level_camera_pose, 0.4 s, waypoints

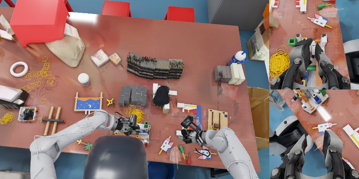R 270 1144 278, -63 74 24, 65 34 68, 33. L 34 1233 329, 87 49 -11, -12 0 -99, 5. Camera 1396, 1 90 44, 100 -1 0
R567786320437574524565534568033 L509808332587549489488500401005

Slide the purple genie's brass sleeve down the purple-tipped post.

R567786320437574524566534568036 L509811332587549489487500401000
